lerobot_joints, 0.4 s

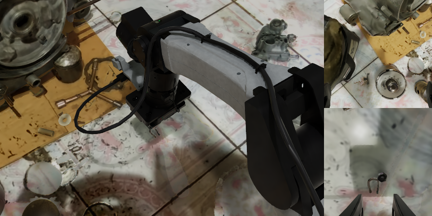R joints 31 127 102 -65 0 -6, 368 -57 44, 1 1 -100, 60 -80 0, 31. L joints 12 78 97 -84 7 11, 275 316 299, 44 -4 -90, -2 -100 3, 98. Camera -9 -5 714, 51 -8 -85, -4 -100 7
{"right_j1.pos": 31.3, "right_j2.pos": 127.1, "right_j3.pos": 102.5, "right_j4.pos": -64.6, "right_j5.pos": -0.1, "right_j6.pos": -5.6, "right_grip.pos": 31, "left_j1.pos": 11.7, "left_j2.pos": 77.8, "left_j3.pos": 97.1, "left_j4.pos": -84.4, "left_j5.pos": 7.1, "left_j6.pos": 10.7, "left_grip.pos": 100}

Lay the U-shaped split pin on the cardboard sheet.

{"right_j1.pos": 31.8, "right_j2.pos": 127.5, "right_j3.pos": 98.7, "right_j4.pos": -62.4, "right_j5.pos": 0.2, "right_j6.pos": -5.1, "right_grip.pos": 31, "left_j1.pos": 11.7, "left_j2.pos": 77.8, "left_j3.pos": 97.1, "left_j4.pos": -84.4, "left_j5.pos": 7.1, "left_j6.pos": 10.7, "left_grip.pos": 100}
